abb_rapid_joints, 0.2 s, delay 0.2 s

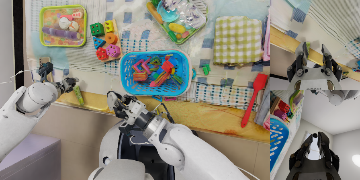R joints -59 -54 0 -84 -174 21 27, 389 51 243, 57 82 0, -43 30 85, 15. L joints 58 -56 -23 -58 -4 39 -31, 420 345 53, 18 10 -98, 51 -86 0, 47. Camera 454 -177 701, -10 31 -95, -3 -95 -31
T_ROB_R: MoveAbsJ [-58.6,-53.8,-0.2,-84.1,-173.9,21.0,26.6], vmax, fine, tool0;
T_ROB_R: g_MoveTo 14.9;
T_ROB_L: MoveAbsJ [58.0,-56.3,-23.4,-57.6,-4.3,39.4,-31.2], vmax, fine, tool0;
T_ROB_L: g_MoveTo 47.5;

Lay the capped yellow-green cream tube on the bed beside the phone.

T_ROB_R: g_MoveTo 0.0;
T_ROB_L: MoveAbsJ [64.4,-48.4,-22.9,-70.7,-3.8,40.0,-27.9], vmax, fine, tool0;
